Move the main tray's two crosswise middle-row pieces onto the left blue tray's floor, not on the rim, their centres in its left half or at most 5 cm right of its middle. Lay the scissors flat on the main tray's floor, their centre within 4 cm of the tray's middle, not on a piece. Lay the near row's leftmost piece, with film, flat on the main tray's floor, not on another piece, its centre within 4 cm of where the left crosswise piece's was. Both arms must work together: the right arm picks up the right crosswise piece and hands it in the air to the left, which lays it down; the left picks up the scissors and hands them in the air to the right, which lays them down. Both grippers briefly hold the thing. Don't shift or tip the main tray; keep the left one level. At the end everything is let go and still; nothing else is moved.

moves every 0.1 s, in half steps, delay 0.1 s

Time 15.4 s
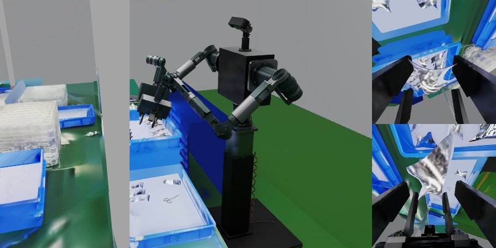C520 R448648682474592471591534525070e477631773 L447656671461586532408466481058e536638609

R501494503
hold
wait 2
L497522480501498496490e507508492
L490580422503492486490e526522469
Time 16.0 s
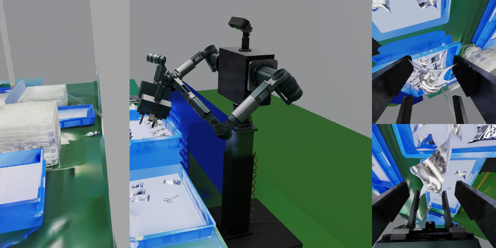C520 R449647683474592471591534524070e476630773 L447656671462586533408467480058e538639608

L489648349506486477490e548538443
L509700288510480472490e572548426
L543724254513474471490e587548419
L537634347507484481490e551524453
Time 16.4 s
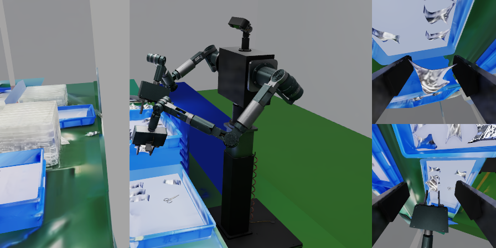C520 R449647683474592471591534524070e476630773 L447690636473590535406484469058e548646597

L555622354505482485490e552518457
L585656303510476484490e574524442
L606648304506474483490e573518446
L571584381503484492490e548510467
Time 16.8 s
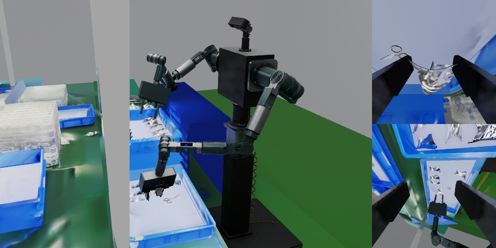C520 R449647683474592471591534524070e476630773 L463721597479591536411498454058e561651586

L532532454499494496490e519504488
L505504493
L500500500
hold
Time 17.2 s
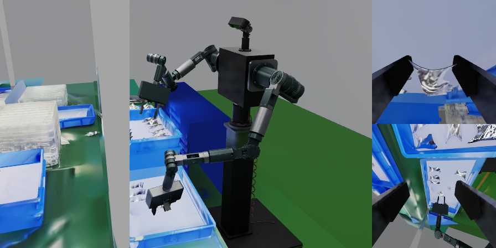C520 R449647683474592471591534524070e476630773 L469728587479591536414500449058e566652582

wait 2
L500512500
L499524502499500502490
L499526502
L502516501
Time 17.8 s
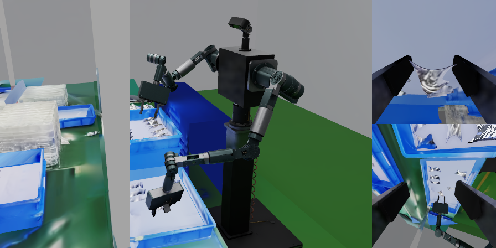C520 R449647683474592471591534524070e476630773 L468731587478591536414500449058e566652583

L502508501
L500508500
L500506500500502500514
L500502500500502500513
